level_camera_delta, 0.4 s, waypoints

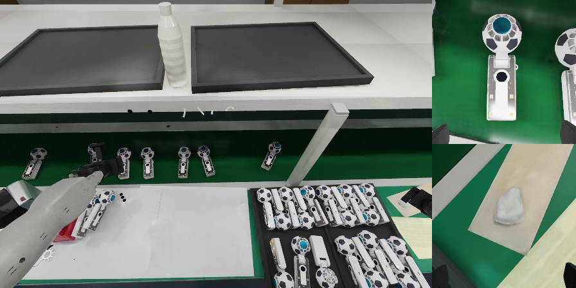R 791 730 294, 47 77 43, 66 1 -75, 84. L -456 720 464, -15 72 68, 98 0 22, 79. Base. Camera 862, 0 78 63, 100 0 0

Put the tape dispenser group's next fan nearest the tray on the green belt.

done
